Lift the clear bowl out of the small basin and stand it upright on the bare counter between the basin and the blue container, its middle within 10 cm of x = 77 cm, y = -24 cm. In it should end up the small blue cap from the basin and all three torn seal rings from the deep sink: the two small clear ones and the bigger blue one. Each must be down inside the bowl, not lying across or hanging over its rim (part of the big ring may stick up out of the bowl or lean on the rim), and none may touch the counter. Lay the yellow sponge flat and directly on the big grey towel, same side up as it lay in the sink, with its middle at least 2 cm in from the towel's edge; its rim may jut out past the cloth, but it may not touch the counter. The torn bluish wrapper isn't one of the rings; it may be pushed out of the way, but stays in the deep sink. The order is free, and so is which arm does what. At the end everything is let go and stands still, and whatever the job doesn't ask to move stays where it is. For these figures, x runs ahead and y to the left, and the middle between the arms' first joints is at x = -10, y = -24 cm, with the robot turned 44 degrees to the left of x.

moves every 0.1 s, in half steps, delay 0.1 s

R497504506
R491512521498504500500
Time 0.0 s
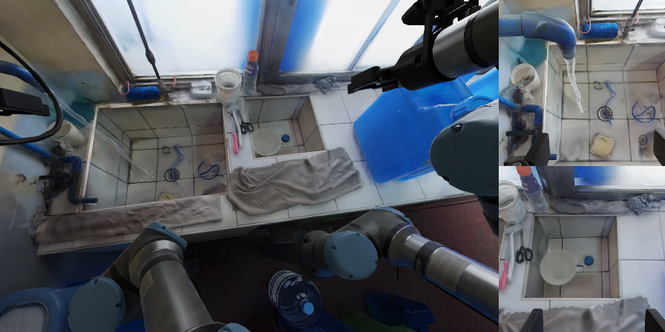C567 R575588339491588546599502516087 L397587309491588548599501516088

R483528546494508499500
R473548573492514501500
R466566594490516501500
R462588610488520500500
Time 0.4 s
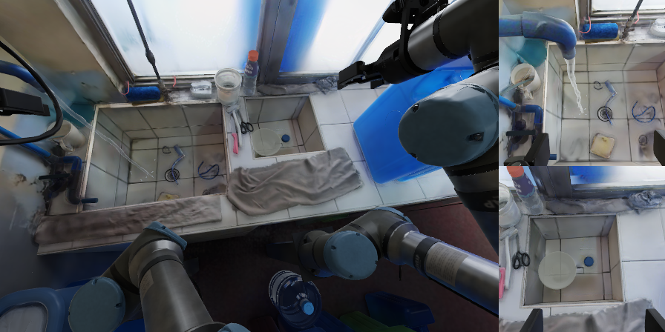C567 R571595351494590543600502509087 L397587309491588548599501516088

R463614620486524498500
R462636626486528500500
R466660624484530498500
R471684619482530497500
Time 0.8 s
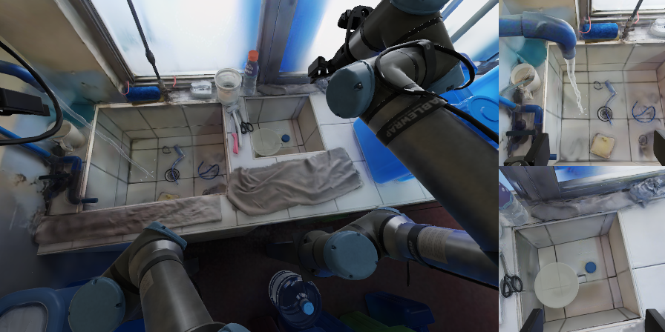C567 R564619373501594534600502492087 L397587309491588548599501516088

R478702610484530496500
R484716597484532498500
R495728578484532496500
R504736557484532496500
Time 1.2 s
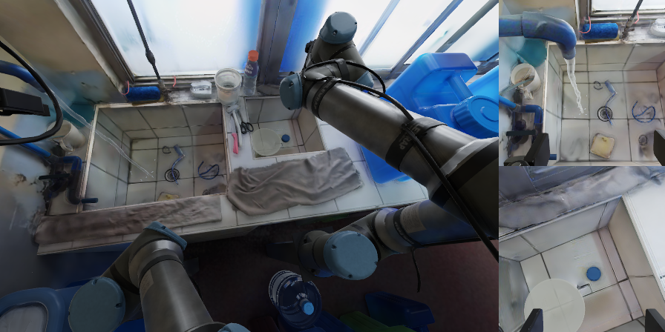C567 R561657391509597523596498473087 L397587309491588548599501516088

R513732538487530494500
R519726521489530494500
R524712503489526494500
R525690492491524495500
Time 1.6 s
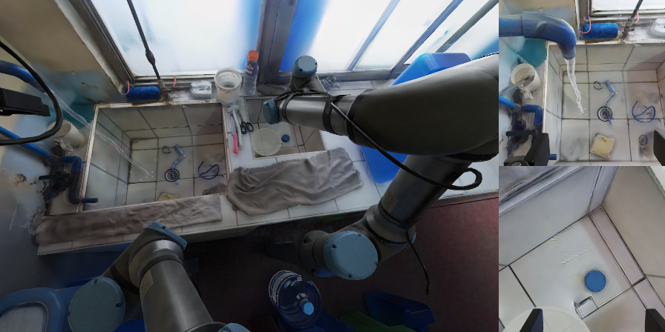C567 R563699396516598513589492456087 L397587309491588548599501516088

R527666482491520495500
R525636481493518495500
R521600483494512497500
R512560490498508498500
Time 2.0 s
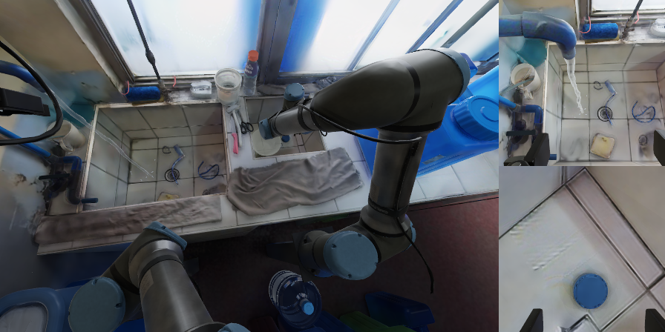C567 R567725392520598506584487447087 L397587309491588548599501516088

R507526495
R502508498
hold
hold
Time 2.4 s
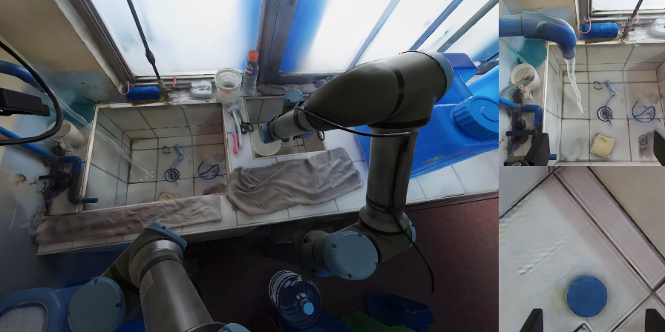C567 R568728392520598506583486446087 L397587309491588548599501516088

hold
R503518507
R508548517
R511560522
R508540513
R503512505
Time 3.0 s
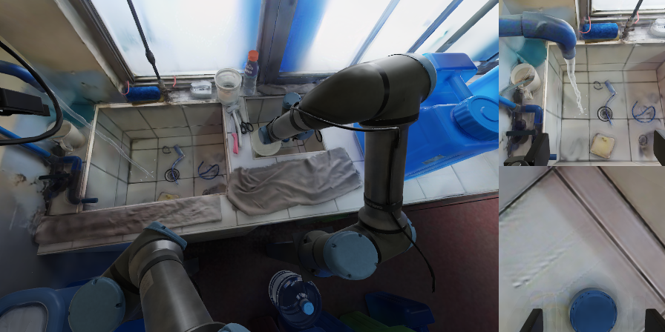C567 R570736394520598506583486446087 L397587309491588548599501516088

hold
hold
hold
R502500500500500500460
R502500500500500500460
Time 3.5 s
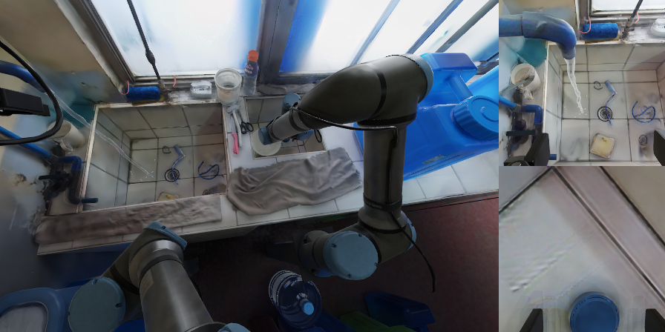C567 R570736394520598506583486446087 L397587309491588548599501516088

R500500500500500500460
R500500500500500500460
R500500500500500500460
R500500500500500500460
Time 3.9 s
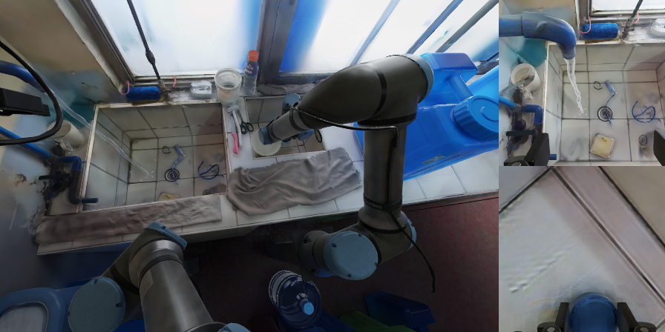C567 R570736394520598506583486446044 L397587309491588548599501516088

R500500500500500500460
R500500500500500500460
R492474501501502506460
R471412502505510519490
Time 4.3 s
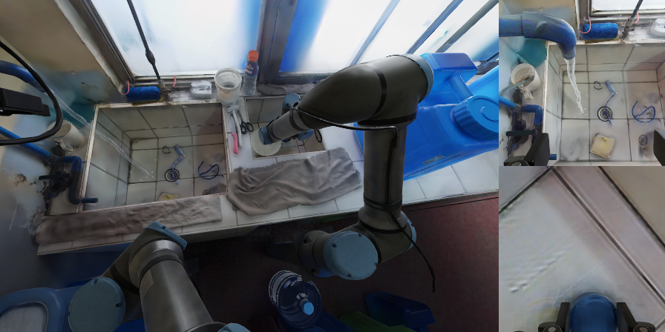C567 R569736394520598506583487446044 L397587309491588548599501516088

R448336497511520536490
R437290485514524546490
R443294474514522546490
R463352475509514534490
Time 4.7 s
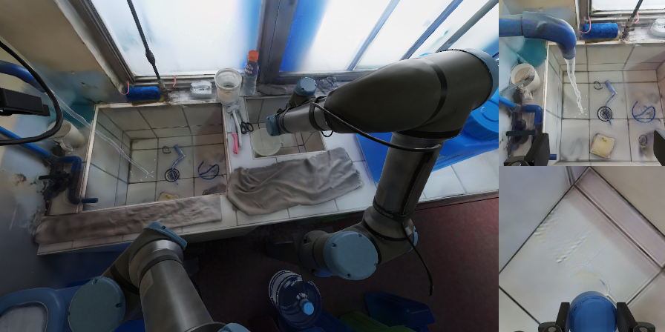C567 R560703392496599512575511435044 L397587309491588548599501516088

R484428486504508515490
R497484493
hold
hold
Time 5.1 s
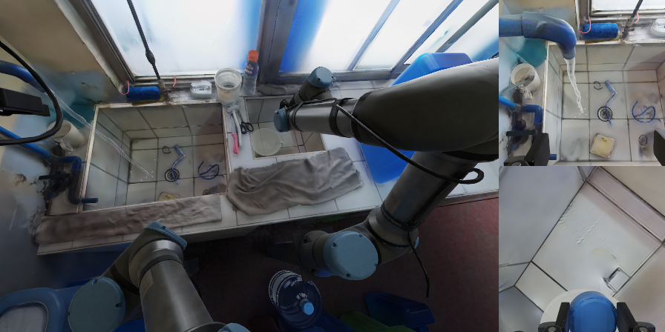C567 R558694390490598514572517433044 L397587309491588548599501516088

hold
R484522496497500504490
R448580482491498509490
R407652458482496516490
R387694431473494518490
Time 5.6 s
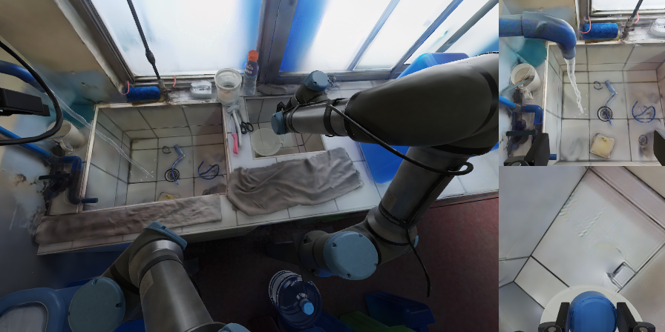C567 R549706388485598509572517433044 L397587309491588548599501516088

R396686419473496518490
R429632433480498511490
R466562467491500505490
R493518489
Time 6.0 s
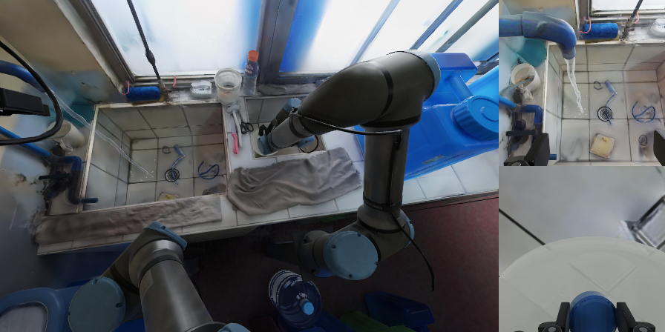C567 R535732376477597496572515432044 L397587309491588548599501516088

hold
hold
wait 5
R500488500500500500514
R500476500500500500511
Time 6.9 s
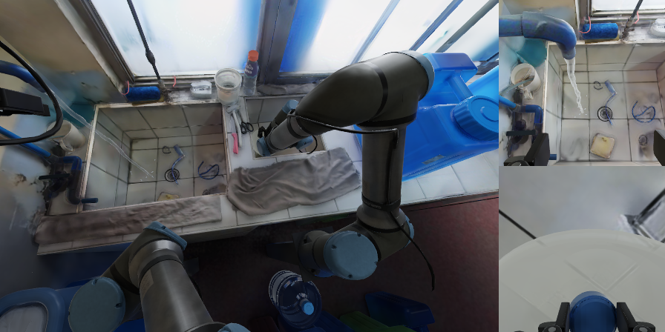C567 R535732376477597496572514432044 L397587309491588548599501516088

R500476502500500500511
R500486502500500500506
R500496502
R498496502
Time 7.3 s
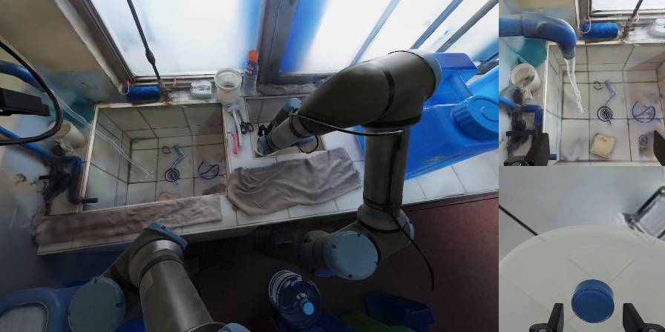C567 R535730376477597496572514432055 L397587309491588548599501516088

R497496504
R497496504
hold
hold
hold
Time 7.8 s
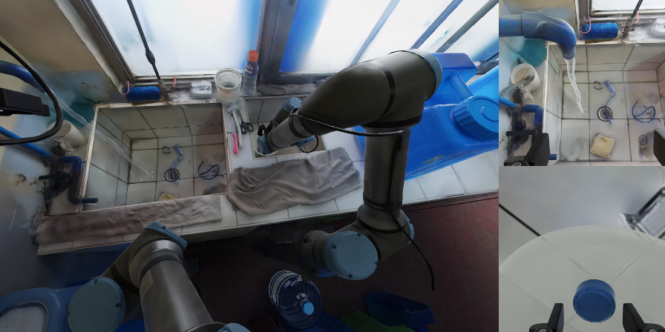C567 R535729376477597496572514432055 L397587309491588548599501516088

hold
R502494502
R503480510
R507456523500502498500
R511428536501504496500
R518402543503504494500
R524376546503504494500
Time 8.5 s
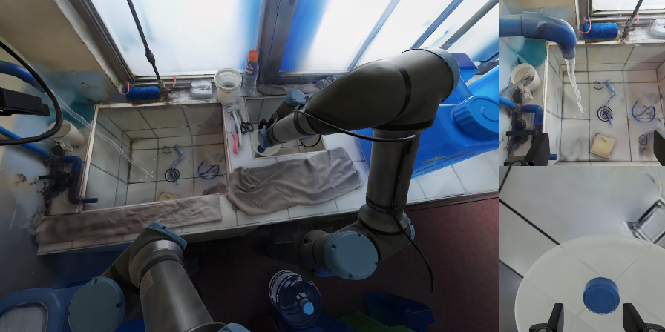C567 R537718381479598497571513431055 L397587309491588548599501516088

R532354545501506492500
R539332538501508490500
R549316527501508490500
R557302512501506490500
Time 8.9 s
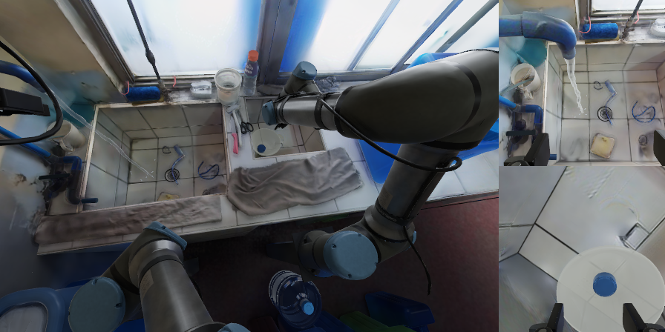C567 R543689388484599498569510428055 L397587309491588548599501516088

R565290497501506490500
R572284478501508490500
R579284459501508490500
R581290439501508490500
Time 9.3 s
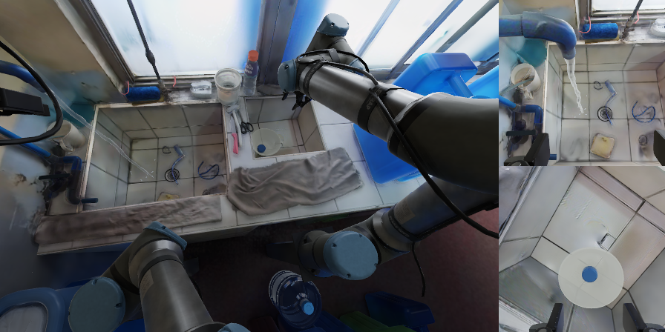C567 R555650385490600499566506425055 L397587309491588548599501516088

R582300421501506490500
R582316409501506490500
R579334402499506492500
R573356401499506492500
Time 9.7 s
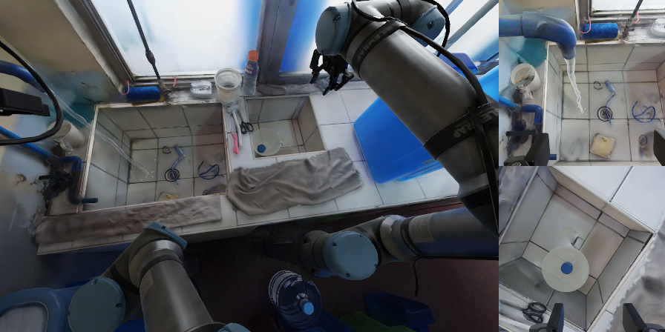C567 R570616370496600500563502423055 L397587309491588548599501516088

R562378406501506494500
R552406419501504494500
R539432437
R526460461
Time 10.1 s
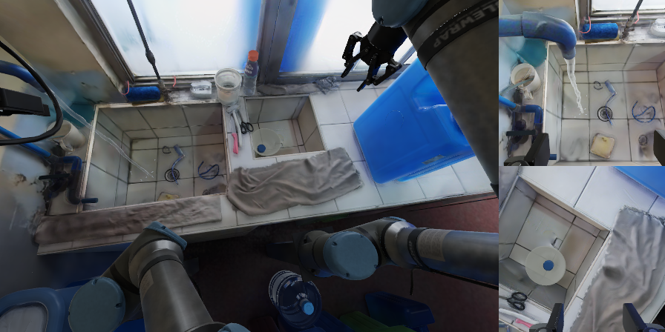C567 R580596354500600500561500421055 L397587309491588548599501516088

R510484483
R503496496
hold
hold
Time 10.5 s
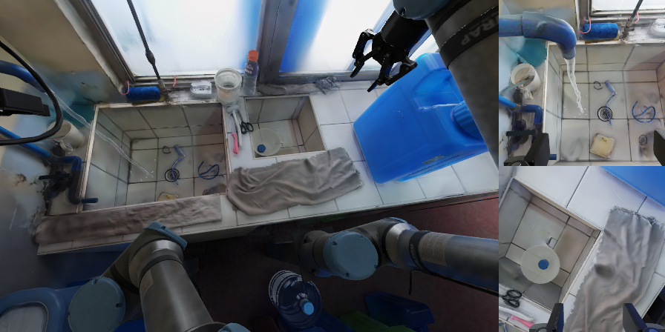C567 R581594352500600500561500421055 L397587309491588548599501516088

hold
L501532506492504497500
L509612521473518492500
L532712533447534490500
L561772525430546492500
L578762503432548498500
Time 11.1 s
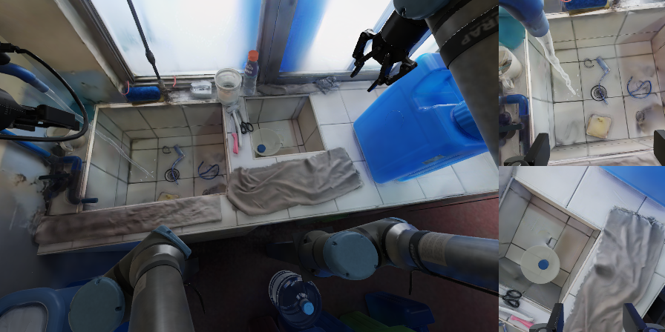C567 R581594352500600500561500421055 L402617313502597523600498499088

L564686489451536501500
L534588491478518501500
L508524497494504499500
hold
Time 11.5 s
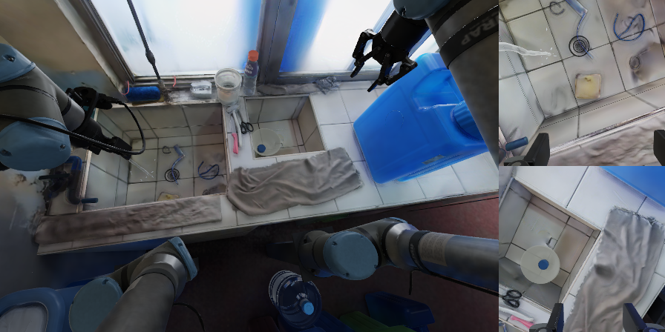C567 R581594352500600500561500421055 L410640312504600502599497484088

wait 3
L500506502
L492522511496502501500
L484550524492504503500
L477582533487504504500
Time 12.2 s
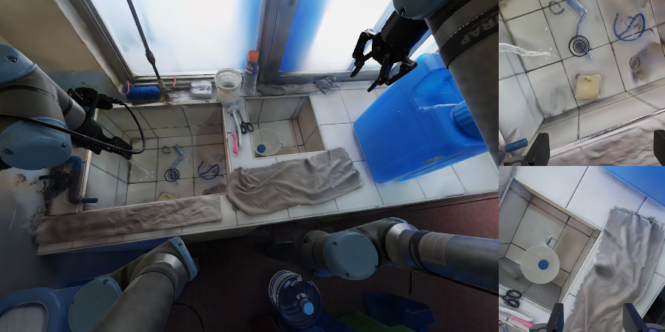C567 R581594352500600500561500421055 L408644314504600499598496483088

L476608541485504504500
L476636539481506503500
L480658538477508505500
L486680528475510506500
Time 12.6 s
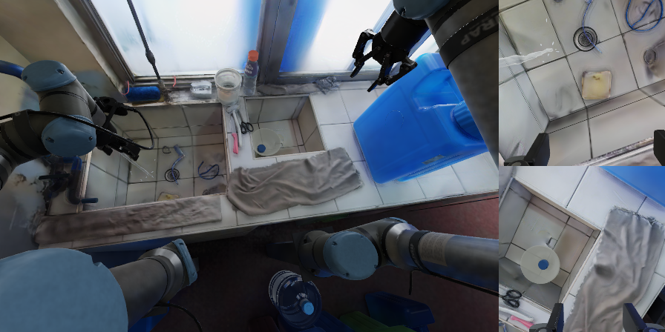C567 R581594352500600500561500421055 L404667321501599488598497479088

L493694517475510508500
L502704502475510508500
L510708483475510508500
L517706466475512508500
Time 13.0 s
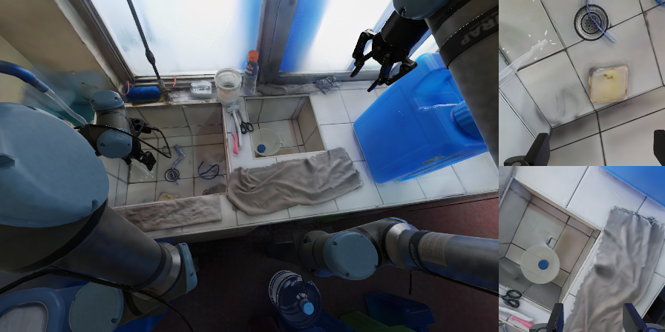C567 R581594352500600500561500421055 L404703323494596473596498474088

L521696451477512509500
L525682439477512509500
L526662431479512509500
L524636429482510510500
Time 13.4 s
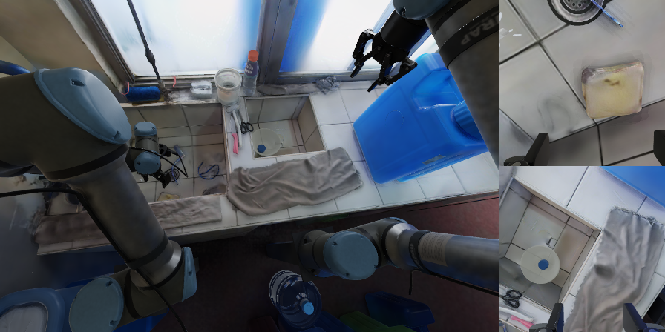C567 R581594352500600500561500421055 L408737313487590459594499466088

L519608438487508508500
L516580448489506505500
L511550467493504503500
L504522486
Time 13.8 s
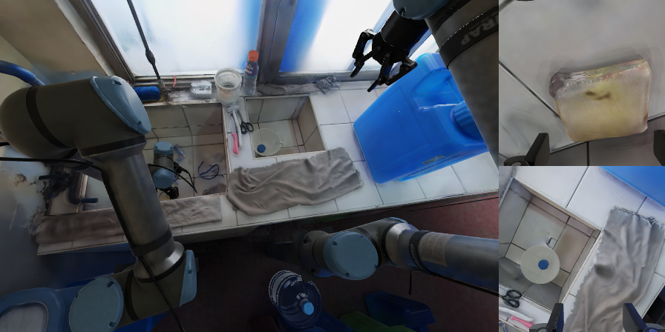C567 R581594352500600500561500421055 L411753303482587454593499462088

L501504496
hold
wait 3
L497502495498512502500
L489504490492530503500
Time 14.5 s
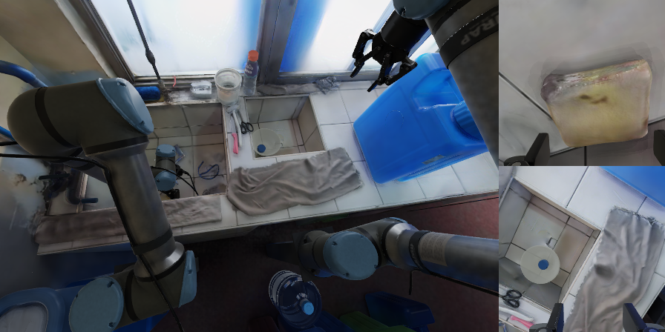C567 R581594352500600500561500421055 L410754302480587454592500461088

L490504486489538505500
L493502491492524503500
L499502496498508502500
hold
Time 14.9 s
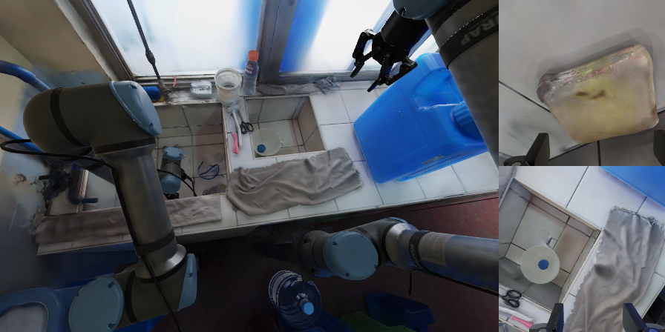C567 R581594352500600500561500421055 L409754301471584454585500447088

hold
hold
hold
L500504498500500500460
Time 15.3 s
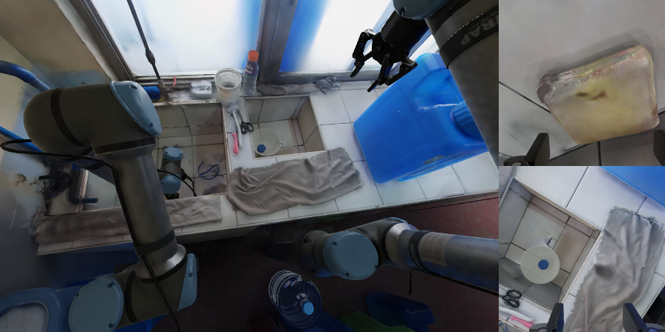C567 R581594352500600500561500421055 L409754301471584454585500447088

L500506498500500500460
L500506500500500500460
L500506500500500500460
L500506502500500500460
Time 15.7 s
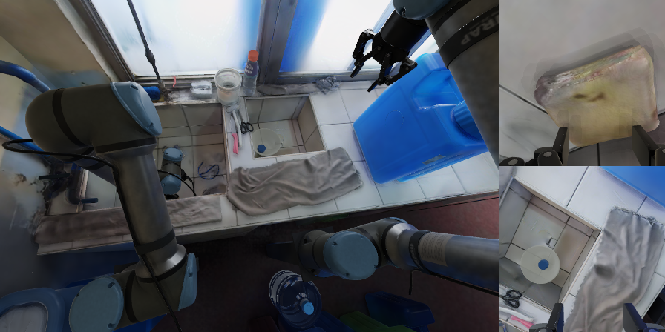C567 R581594352500600500561500421055 L409755300471584454585500447047

L500506502500500500460
L499506504500500500462
L500506502500500500477
L500506502500500500492
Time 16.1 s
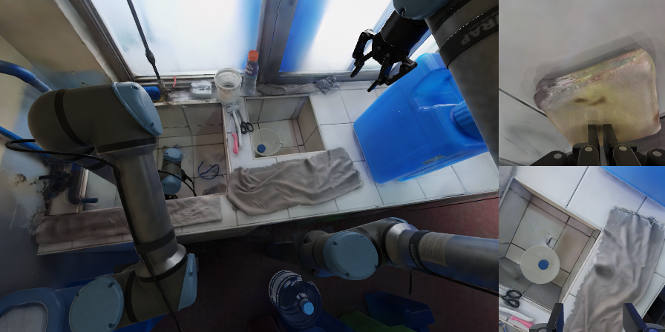C567 R581594352500600500561500421055 L409756301471584454585500447001

L500504502
L500506502
L500506502
L500506502
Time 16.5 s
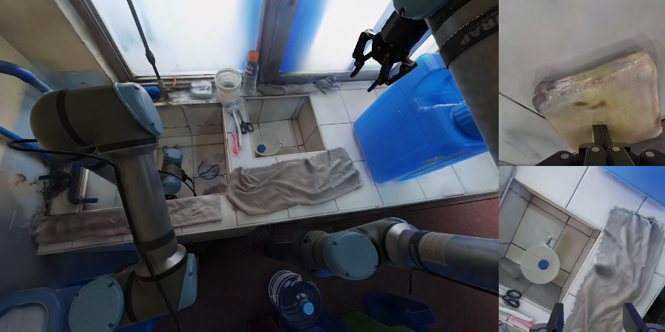C567 R581594352500600500561500421055 L409757300471584454585500447000

L500504502
hold
hold
hold
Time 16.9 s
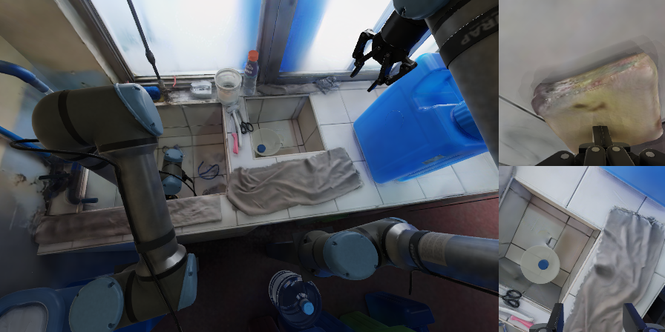C567 R581594352500600500561500421055 L409758300471584454585500447000

hold
L491504535
L471506605
L454502667
L456496655
L476498585
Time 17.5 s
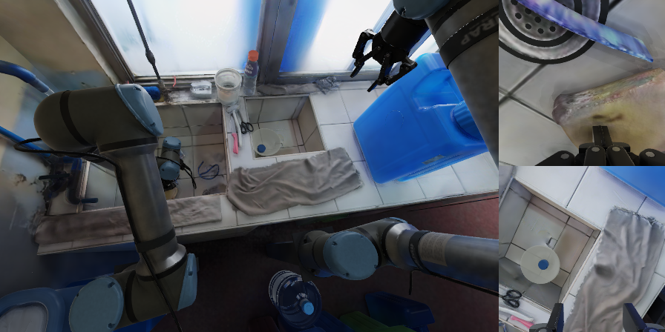C567 R581594352500600500561500421055 L403758324471584454584500447000

L493502521
hold
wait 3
L496502516
L486504557
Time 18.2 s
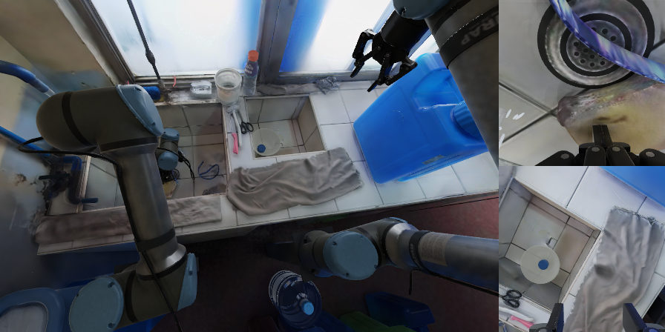C567 R581594352500600500561500421055 L402758326471584454585500447000

L471504603
L463502628
L466500622
L476498585
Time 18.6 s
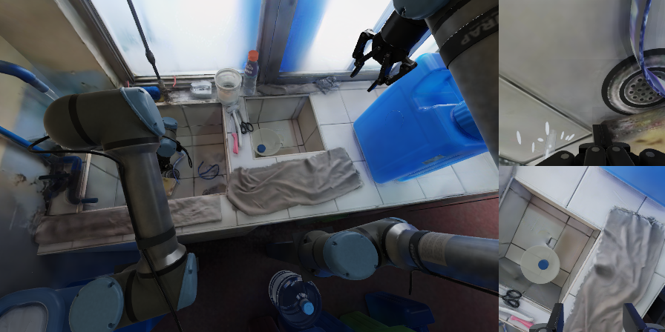C567 R581594352500600500561500421055 L396758347471584454585500447000

L488498539
L497500508
hold
hold
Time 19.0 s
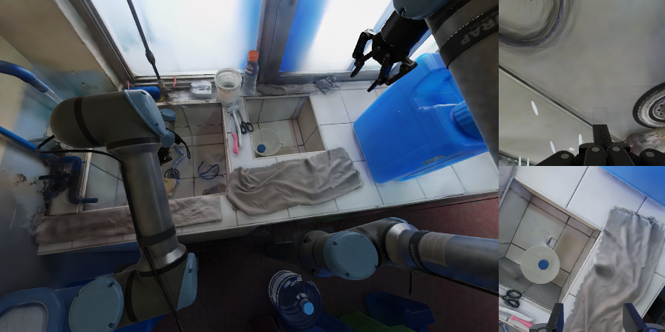C567 R581594352500600500561500421055 L394758352471584454585500447000

hold
L500490500500500500540
L500478500500500500540
L500474500500500500540
L500484502500500500540
